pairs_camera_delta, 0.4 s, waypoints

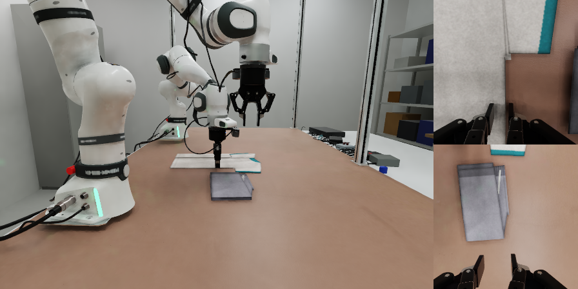R 107 -69 761, 0 98 21, 100 1 -2, 40. L 3 90 1101, 0 98 21, 2 21 -98, 23. Camera 340, 0 -98 -21

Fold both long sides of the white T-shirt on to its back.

R: position x=+0 y=+0 z=+0 grip=-1 | L: position x=+1 y=-1 z=+0 rotation rx=+0.5 ry=+0.0 rz=+0.3 grip=-23
